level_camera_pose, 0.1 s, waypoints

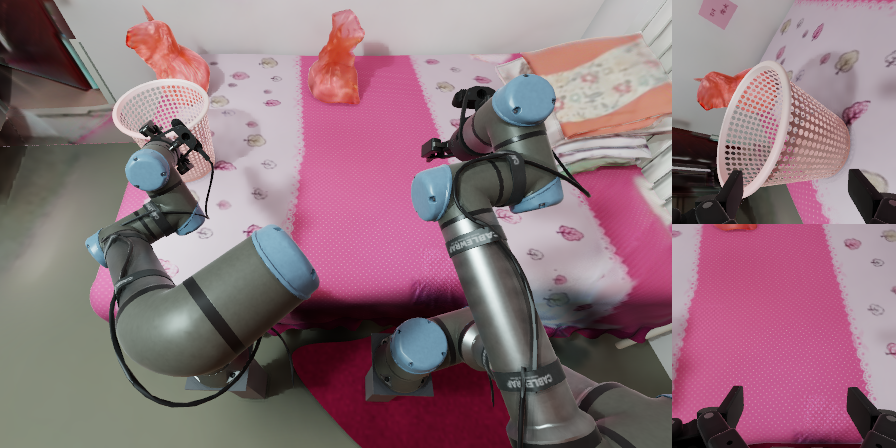R 278 559 560, 0 87 50, 100 2 -4, 88. L -435 655 698, -23 52 82, 56 76 -33, 88. Camera 1527, 2 83 55, 100 -3 0
R569640390500587550600502496088 L391664424477552582556576467088

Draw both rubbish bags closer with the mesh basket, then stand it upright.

L392664425476550583553579467088
